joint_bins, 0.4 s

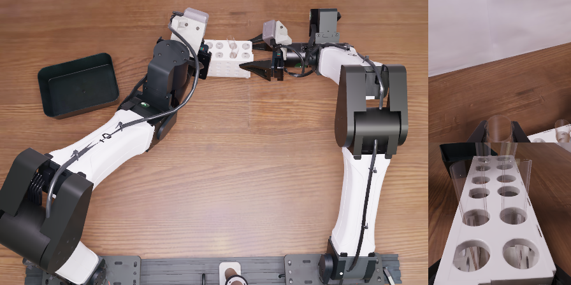R joints 0 141 89 -8 -79 -58, 478 -79 72, 9 98 -16, 100 -9 -1, 52. L joints -29 102 57 26 -13 0, 468 29 197, 91 -26 -33, -30 -95 -6, 14. Camera 44 -11 906, 26 1 -97, -1 -100 -1

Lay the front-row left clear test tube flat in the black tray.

128 128 128 128 129 129 29 154 116 160 46 165 160 0
